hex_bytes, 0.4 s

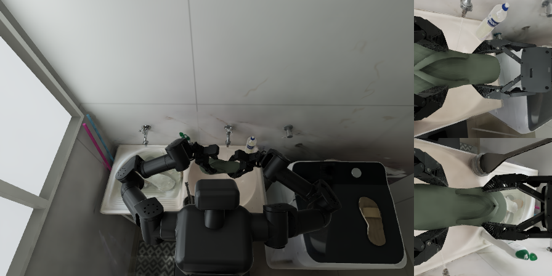R 108 1180 512, -64 76 13, 10 -9 99, 69. L 44 1154 517, 57 82 1, -10 8 -99, 59. Camera 1398, -1 86 52, 100 1 0

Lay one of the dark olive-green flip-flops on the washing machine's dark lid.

7FB7FF8008017FB802B1E8048007FD800800800124
